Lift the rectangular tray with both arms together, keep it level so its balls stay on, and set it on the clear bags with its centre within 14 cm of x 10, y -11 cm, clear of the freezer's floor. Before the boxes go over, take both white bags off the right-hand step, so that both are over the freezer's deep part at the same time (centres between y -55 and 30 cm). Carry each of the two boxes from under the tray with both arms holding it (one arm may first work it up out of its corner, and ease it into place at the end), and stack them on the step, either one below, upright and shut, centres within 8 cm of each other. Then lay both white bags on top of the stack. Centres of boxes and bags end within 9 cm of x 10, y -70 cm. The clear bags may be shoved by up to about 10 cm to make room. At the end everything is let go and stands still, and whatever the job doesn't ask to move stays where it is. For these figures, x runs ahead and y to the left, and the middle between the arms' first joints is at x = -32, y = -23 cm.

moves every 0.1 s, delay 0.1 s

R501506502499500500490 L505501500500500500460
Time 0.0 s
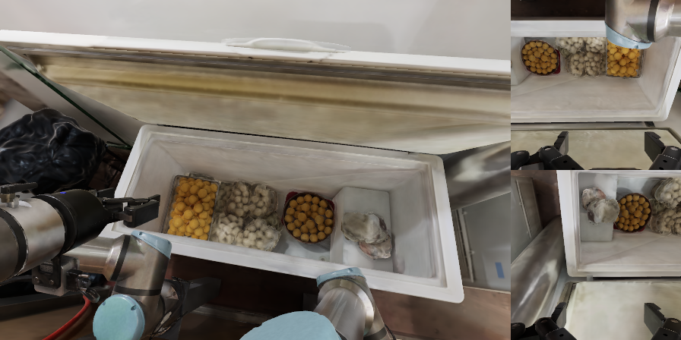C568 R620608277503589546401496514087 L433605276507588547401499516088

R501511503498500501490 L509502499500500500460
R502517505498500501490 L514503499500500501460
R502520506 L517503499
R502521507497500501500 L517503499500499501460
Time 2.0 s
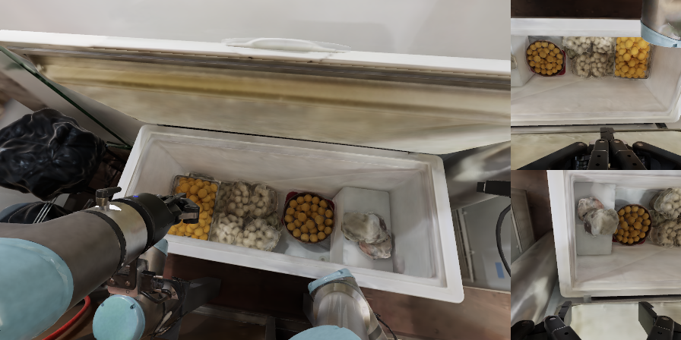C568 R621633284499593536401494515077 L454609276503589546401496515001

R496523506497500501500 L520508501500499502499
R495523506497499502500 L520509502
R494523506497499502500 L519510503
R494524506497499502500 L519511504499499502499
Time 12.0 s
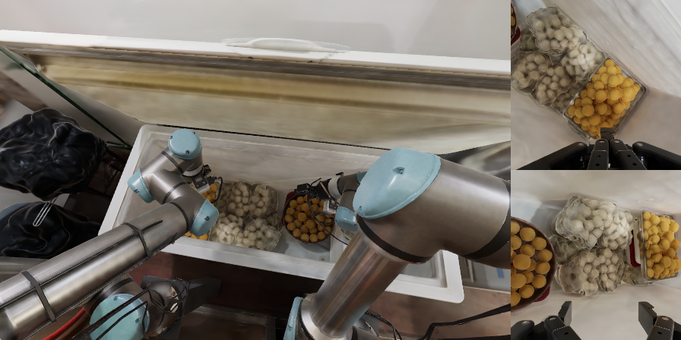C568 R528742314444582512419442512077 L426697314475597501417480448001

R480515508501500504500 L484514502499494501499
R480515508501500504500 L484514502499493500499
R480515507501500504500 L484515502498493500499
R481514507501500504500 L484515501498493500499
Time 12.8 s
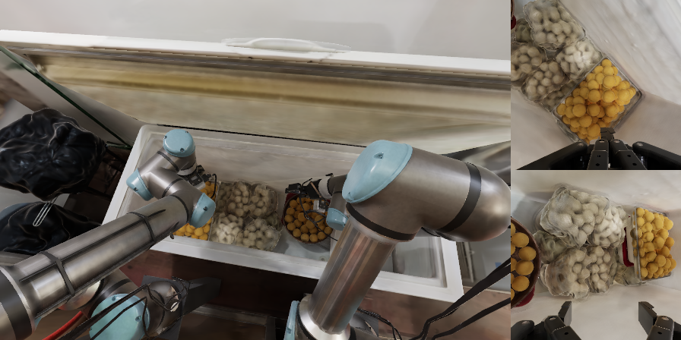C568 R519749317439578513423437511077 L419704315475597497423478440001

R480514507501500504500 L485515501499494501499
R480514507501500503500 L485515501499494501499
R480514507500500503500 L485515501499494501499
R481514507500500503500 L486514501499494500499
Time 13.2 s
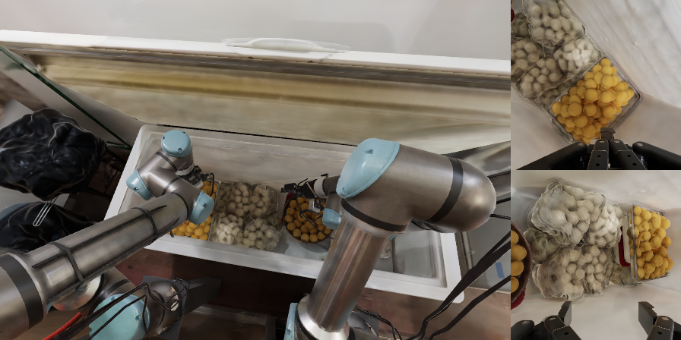C568 R515753318436576514425435511077 L415707315474597495426477437001

R481513507500500503500 L486515501499494500499
R481513507501500503500 L486515501499494500499
R481513507501500504500 L486516501499495500499
R480513507501500504500 L486516500499495501499
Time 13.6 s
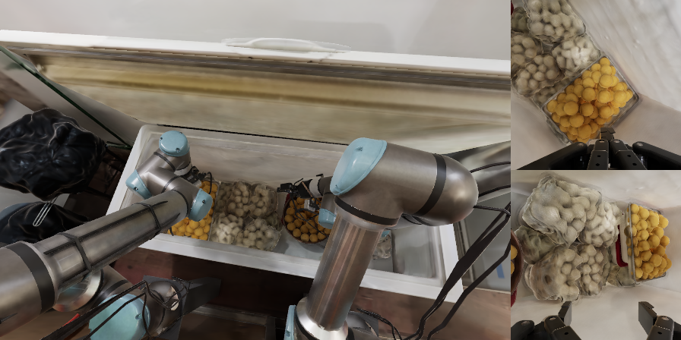C568 R510756320434574514426433511077 L412711315475596493429476433001

R480513507501499504500 L486516500499495501499
R480513507501499503500 L486516500499494501499
R480513507501499503500 L485516500499494501499
R482512506 L487514500499495500499
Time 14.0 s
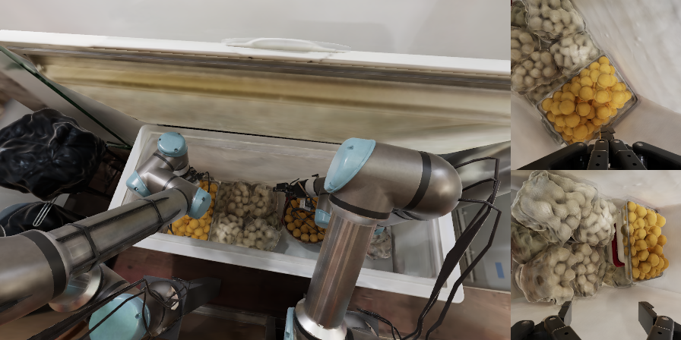C568 R505759322432572514429431510077 L409715315474596491432475431001

R481512506501500503500 L487515500499495500499
R481512506500500503500 L487515500499495500499
R480512506500500503500 L487516500499495500499
R480512506500500503500 L487517500499494501499
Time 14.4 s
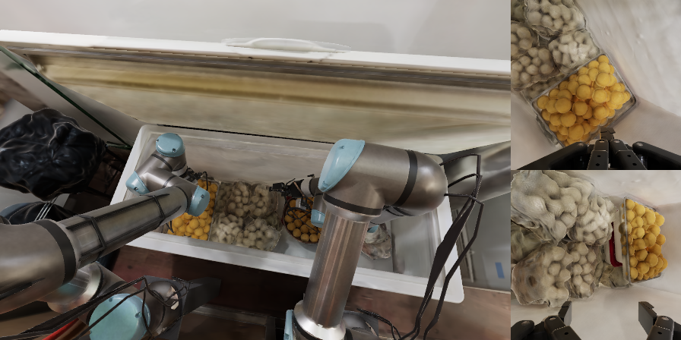C568 R501762323430570514430429509077 L406718316475596489435475428001

R479512507501500503500 L487517500499494501499
R479512507501500503500 L487517500499494501499
R479512507501499503500 L487517500499494501499
R482510506501499503500 L489514501499496500499
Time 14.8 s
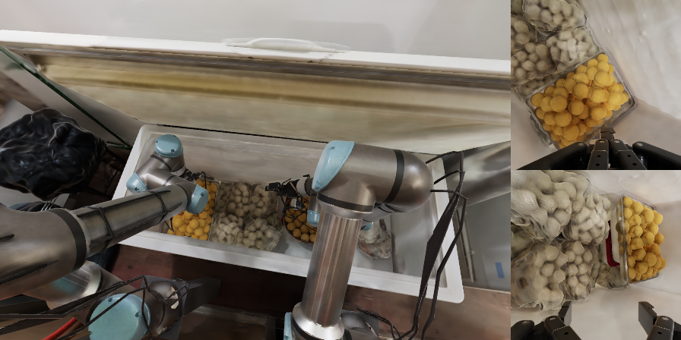C568 R496765325429569514432427509077 L403722315474596487439473425001

R482510506 L489514500499496500499
R482510506501499503500 L489514500499496500499
R481510506 L489515500499495500499
R480511506501500503500 L488516500499495501499
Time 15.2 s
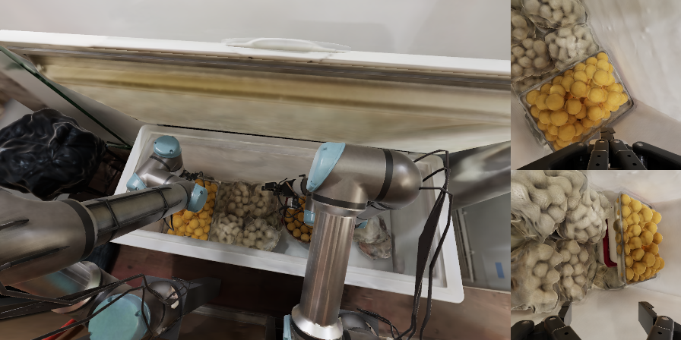C568 R492767326427567514433426508077 L400725315475596485442473423001

R479511506 L488517500499495501499
R478511506500500503500 L488517500499495501499
R478511507500499503500 L488518500500495501499
R483509505 L490514501500496501499
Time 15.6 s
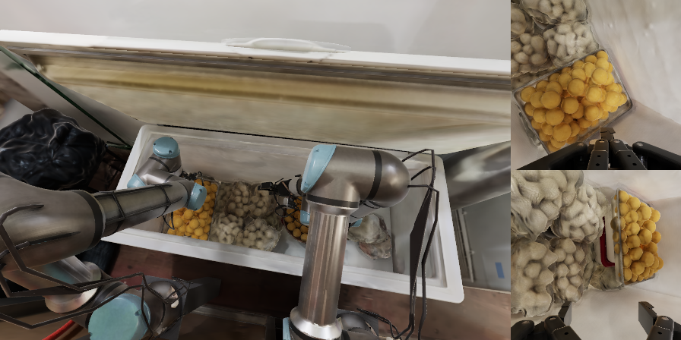C568 R487770327426565514435424508077 L397729315475595483445472421001

R483509505 L490514500500496501499
R483509505501500502500 L490514500500496501499
R481509506 L489515500499496501499
R480510506501500503500 L489517500499495501499
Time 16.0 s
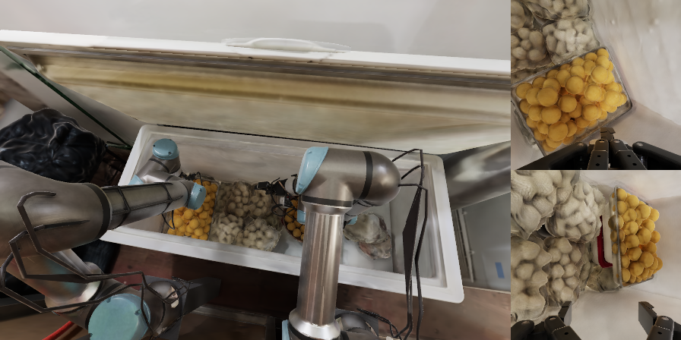C568 R483772329424564514436423507077 L395733315475595482448471420001

R479510507 L488518500499495501499
R478510507501499503500 L488518500499495501499
R479510506 L489517500499495500499
R478509506 L489518499499495500499
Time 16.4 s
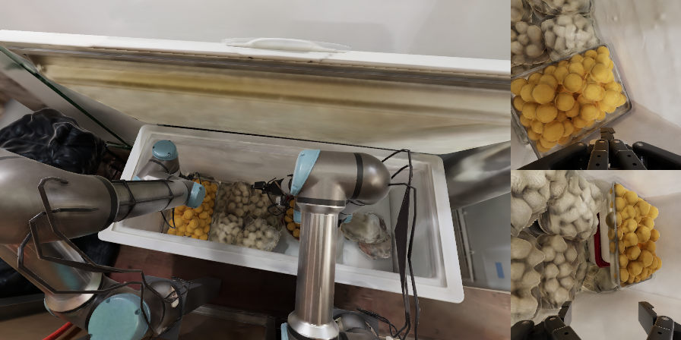C568 R478774330423562514438422507077 L392737315475595480451470418001

R478509506501499502500 L489518499499495500499
R478509506 L489518499499495501499
R478510506501499503500 L489519499500495501499
R478510507 L489519499500495501499
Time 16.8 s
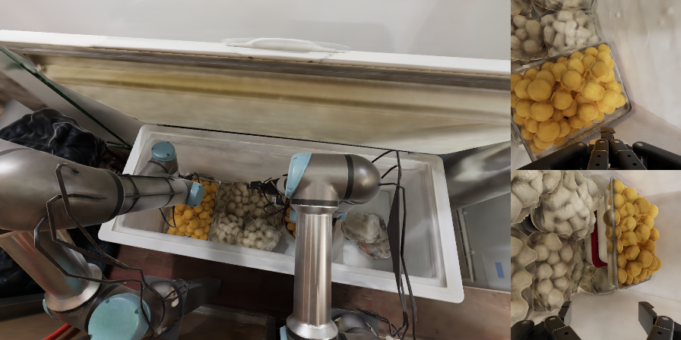C568 R473777332422561514439421506077 L390741314475594478455469416001

R477510507501499503500 L488519499500495501499
R479509506 L489517499499496501499
R479509506 L489517499499496501499
R479509506500499502500 L489517499499496501499
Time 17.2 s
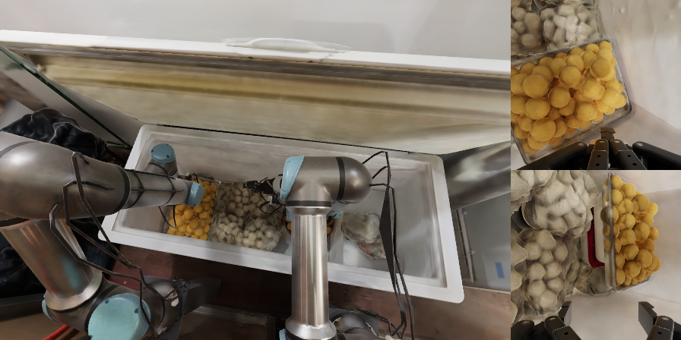C568 R467779333421559514441420505077 L387745314475594477458469415001

R479509506 L489518499499496501499
R478509506501499502500 L489519499499495501499
R478509506501499503500 L488519499499495501499
R477509506 L488519499499495501499
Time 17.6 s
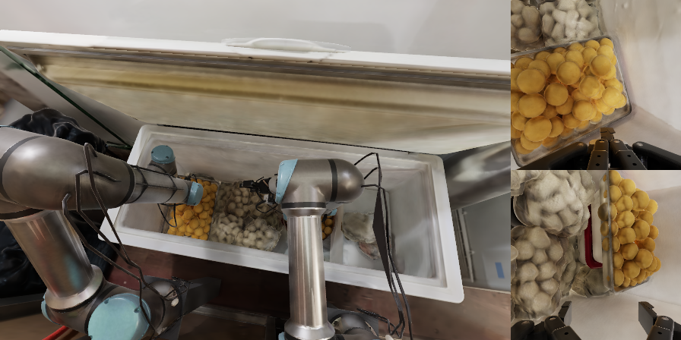C568 R463781335420558514442419504077 L385749314476594475462467414001

R479508506 L489517499500496501499
R479508506 L489517499500496501499
R479509506501499502500 L489518499500496501499
R479509506 L489518499499496501499
